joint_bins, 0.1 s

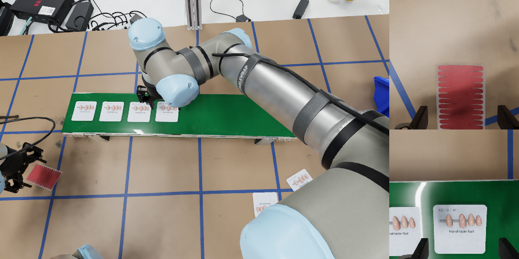R joints 120 -53 74 -111 -90 34, 567 96 110, 0 1 -100, -8 -100 -1, 82. L joints -49 -95 -134 -42 89 -28, 384 526 39, 0 0 -100, 93 -37 0, 79. Camera 173 -22 811, 41 4 -91, -2 -100 -5

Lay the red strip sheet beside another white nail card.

128 128 128 128 128 128 241 128 126 127 130 128 128 230
